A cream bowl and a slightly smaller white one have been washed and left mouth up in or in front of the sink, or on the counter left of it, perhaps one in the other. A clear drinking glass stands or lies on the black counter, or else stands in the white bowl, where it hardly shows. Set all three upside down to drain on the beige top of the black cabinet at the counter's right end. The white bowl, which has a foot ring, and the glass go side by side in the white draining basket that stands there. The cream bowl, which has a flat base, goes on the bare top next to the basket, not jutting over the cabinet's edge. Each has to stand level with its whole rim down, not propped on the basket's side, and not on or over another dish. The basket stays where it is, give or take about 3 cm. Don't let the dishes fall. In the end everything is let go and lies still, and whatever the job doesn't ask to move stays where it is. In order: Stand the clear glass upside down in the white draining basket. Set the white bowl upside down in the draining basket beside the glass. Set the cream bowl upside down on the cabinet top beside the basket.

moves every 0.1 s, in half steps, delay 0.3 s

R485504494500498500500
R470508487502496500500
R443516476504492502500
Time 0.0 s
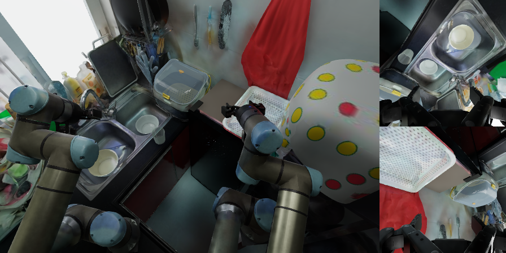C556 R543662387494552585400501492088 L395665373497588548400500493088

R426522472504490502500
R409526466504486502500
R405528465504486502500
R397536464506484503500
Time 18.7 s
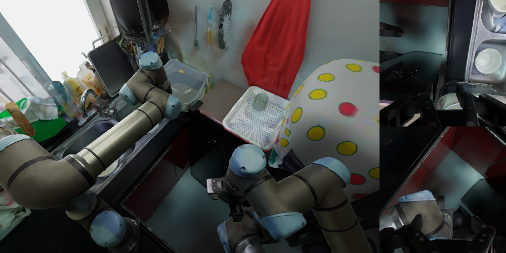C556 R530688298500600500495500600087 L468700413512598512414504551043

L387566568490470501500
L385564568490468499500
L385566568490468499500
L387568566492470499500
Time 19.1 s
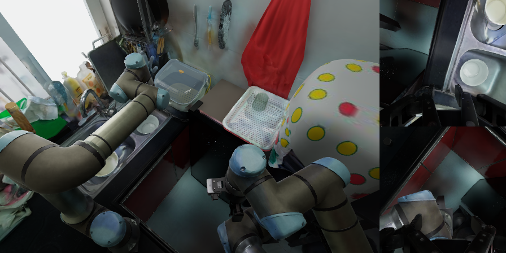C556 R530688298500600500495500600087 L447712425510599509406506534040

L389572565492472501500
L395582563492472501500
L400592560492472499500
L415608550492478499500
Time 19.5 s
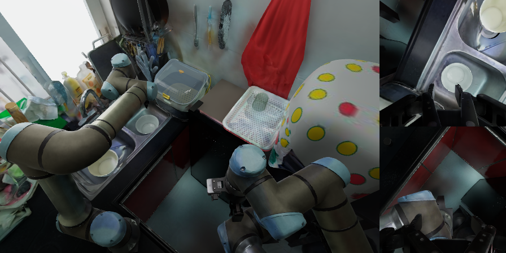C556 R530688298500600500496500600087 L424726439509600505401508512040

L425618545494482499500
L451634532496490500500
L466642522498492500500
L485640510
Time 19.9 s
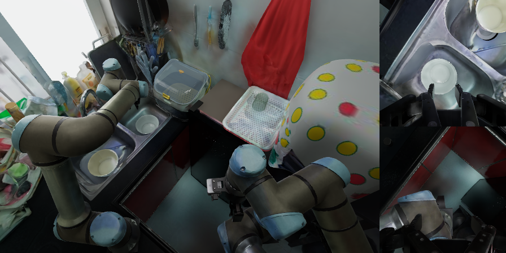C556 R530688298500600500496500600087 L407744449508600501400509497040

L487632508
L493600505
L494574503
L496536500
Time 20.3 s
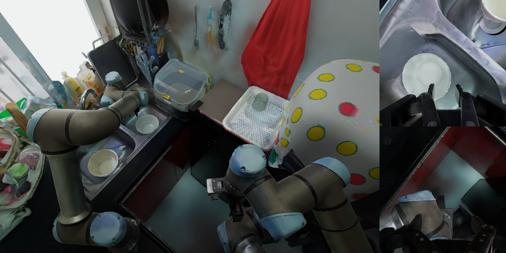C556 R530688298500600500496500600087 L403769452508600501401508493040

L498518498
hold
hold
hold
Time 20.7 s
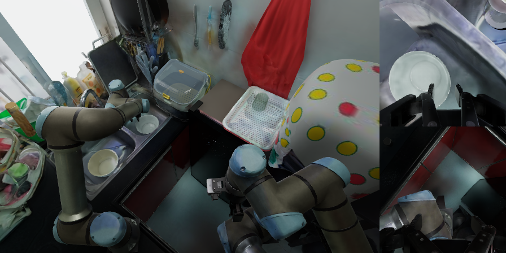C556 R530688298500600500496500600087 L402778453508600501401508493040

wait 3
L498514500500500500490
L496528502500500500490
L495554505500500500491
L493570505
L495570505
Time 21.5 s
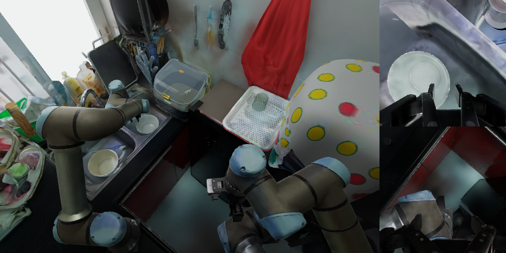C556 R530688298500600500496500600087 L402780452508600500401508493035

L498558504
L504544504
L504538504
L504520502500500500470
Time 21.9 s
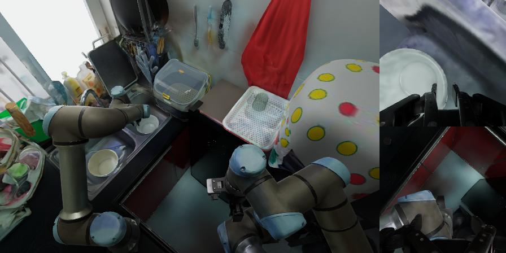C556 R530688298500600500496500600087 L401791453508600500401508493030

L502508502500502500470
L502498502502502500471
L502498502502500500488
L502500500500500500491
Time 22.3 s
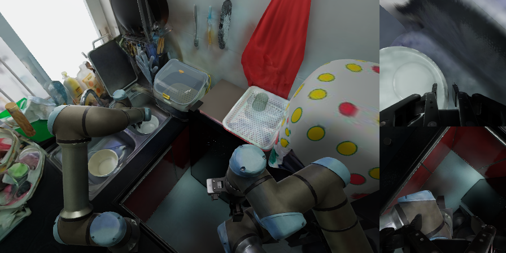C556 R530688298500600500496500600087 L401798453508600500401508493020

L502500500498500500491
L502500500500500500492
hold
hold
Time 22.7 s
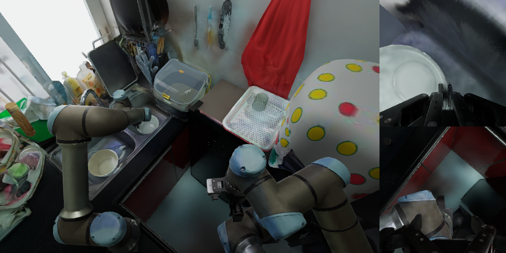C556 R530688298500600500496500600087 L401797453508600500401508494009

hold
hold
L500480500
L500462500
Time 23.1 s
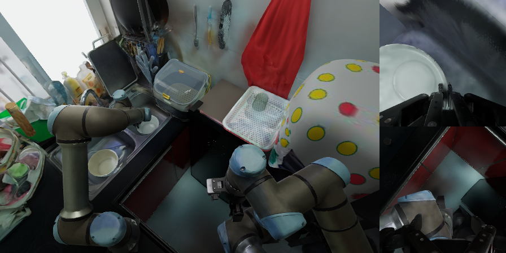C556 R530688298500600500496500600087 L401797453509600501401509494008

L500420496
L499392494500500500493
L499362488500500500494
L499354488500500500494
L497346488502500500494
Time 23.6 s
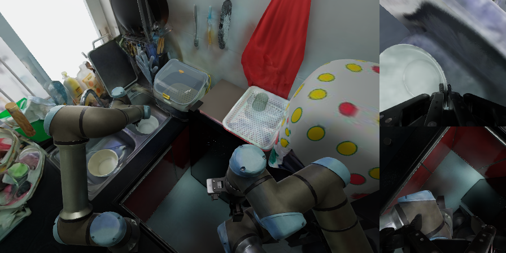C556 R530688298500600500496500600087 L401789452508600500401508493006

L497348488
L502350480504512500494
L507350473506524501494
L521364459511554505494
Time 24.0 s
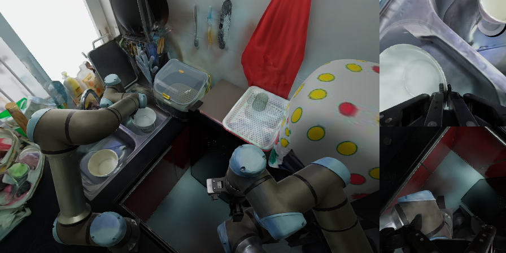C556 R530688298500600500496500600087 L401763449508600499401508493006

L532378450515576506494
L543410439517598508494
L545428436519604510494
L549442436519610510494
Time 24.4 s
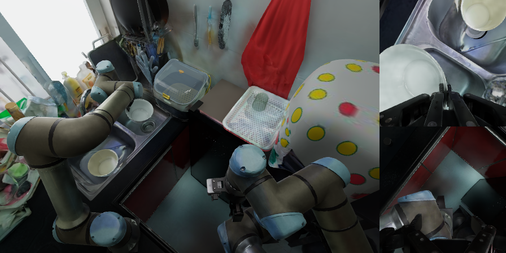C556 R530688298500600500496500600087 L403735442506600503403505523006

L549442436521610510494
L551444436521610510494
L553444435523608509494
L561442438527604509494
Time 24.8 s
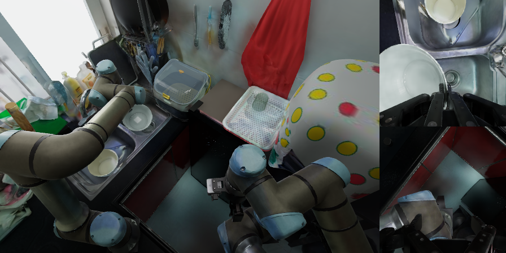C556 R530688298500600500496500600087 L412724430505599510440495580006

L567440438531600506494
L575436439538590502494
L580436442542582497494
L588436447547568490494
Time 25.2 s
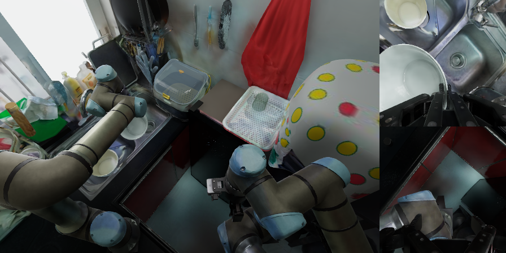C556 R530688298500600500496500600087 L423714418510597522503478597006

L593436453549558486494
L598438458552540478494
L601438464553528472494
L601444472552516464494
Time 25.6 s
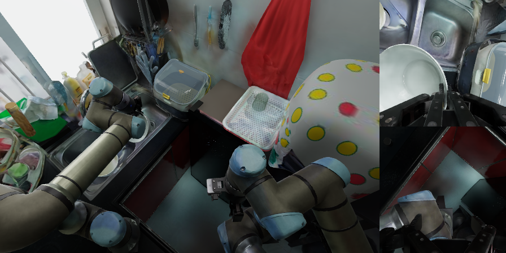C556 R530688298500600500496500600087 L438703408529587540543451576006

L600444476552510462494
L595452483550506460494
L593454485550504460494
L588464492548504460494
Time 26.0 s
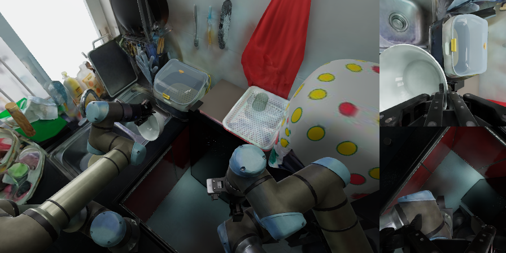C556 R530688298500600500496500600087 L456693402551562560539421548006

L584468492546504460494
L578474499546502462494
L577478501546502462494
L575486507546500460494
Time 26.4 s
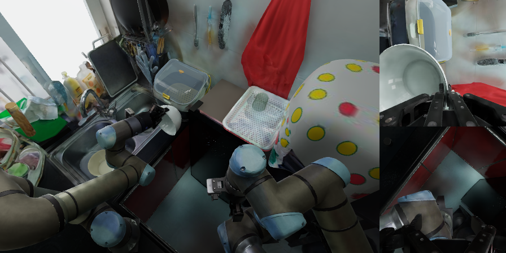C556 R530688298500600500496500600087 L471687400563530572520405523006

L572488510544500461494
L572492514545498458494
L573494518549498458494
L573504520551498456494
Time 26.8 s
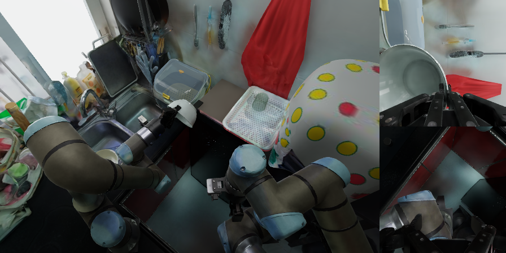C556 R530688298500600500496500600087 L487683401566487574492401490006

L571508518549498456494
L558528515545500458494
L548544513544500463494
L529568511539500469494
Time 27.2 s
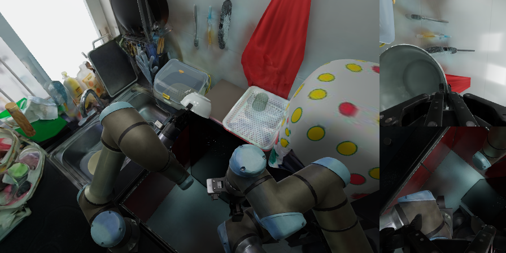C556 R530688298500600500496500600087 L500683405556448565466415460006

L521576510533500472494
L511568507524500479494
L509552505520500484494
L502526502511500491494
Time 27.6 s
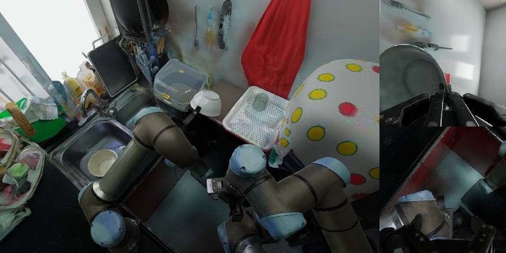C556 R530688298500600500496500600087 L507694407542423548450436441006

L500510502505500495494
hold
hold
hold
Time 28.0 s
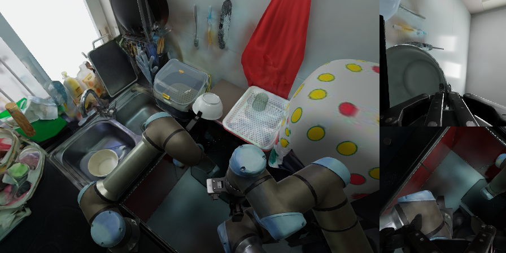C556 R530688298500600500496500600087 L508700408536416541446445436006

L502512498
L504528496
L504540496
L502538496
L498532496
L497530494
L498530496
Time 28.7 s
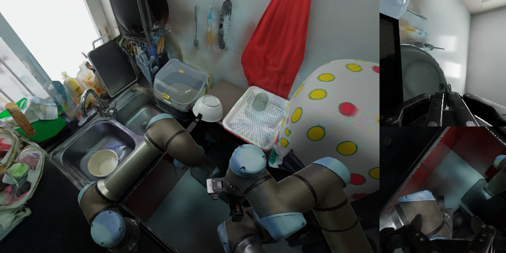C556 R530688298500600500496500600087 L508705407535416541446446436006

L500530496
L498528496
L498528496
L498528496
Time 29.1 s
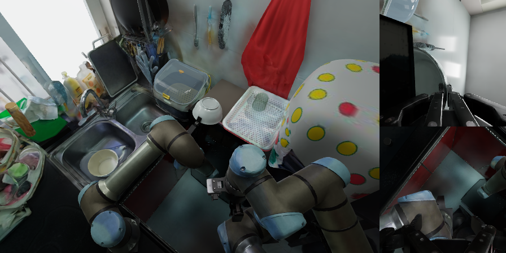C556 R530688298500600500496500600087 L507710406535416541445446436008

L498528496
L500518498
L500510500
hold
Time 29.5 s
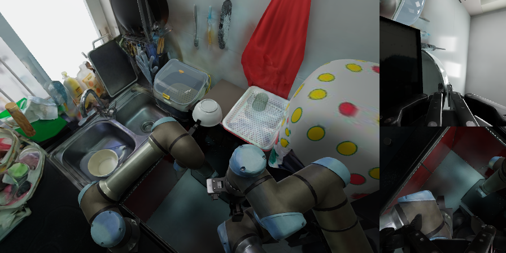C556 R530688298500600500496500600087 L507715406535416541445446436010

hold
L502502500498500500517
L502502500498500500517
L502502500498500500517
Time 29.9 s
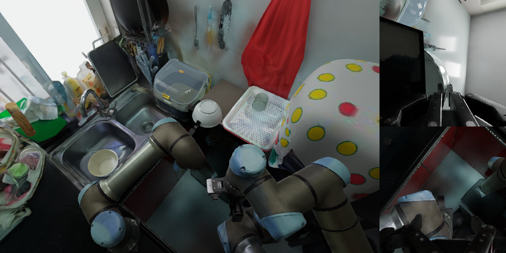C556 R530688298500600500496500600087 L507716406535416541445446436011

L500500500500500500507
L493514493
L486530485
L479546476
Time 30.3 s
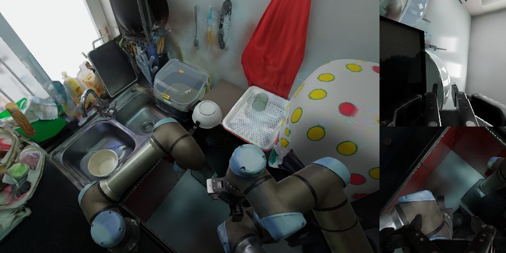C556 R530688298500600500496500600087 L507717406535416542445445436027

L479550472
L479536474484500514500
L481520478469500528500
L482500480452502540500
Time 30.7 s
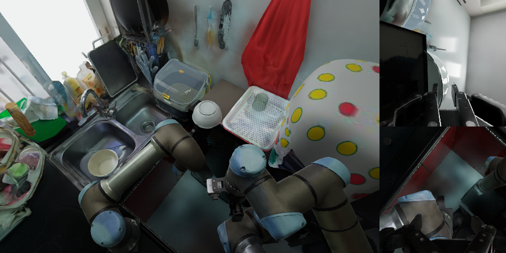C556 R530688298500600500496500600087 L504724402535416542446445436027

L484492480448502540500
L486474484442506535500
L490460487439508529500
L491442491436510524500
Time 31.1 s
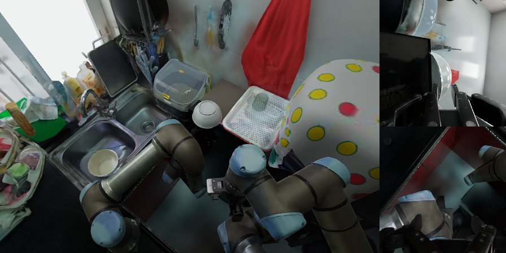C556 R530688298500600500496500600087 L500726399549435558457424451027

L493436493438510521500
L493438495444508517500
L496444496447508514500
L496450498451504512500
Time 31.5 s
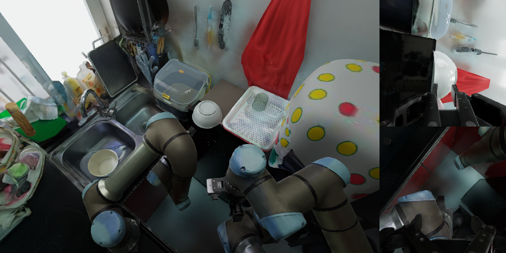C556 R530688298500600500496500600087 L499719397562472573473405487027

L496452500453502512500
L498456504453498510500
L499458508451496510500
L502460514449490508500
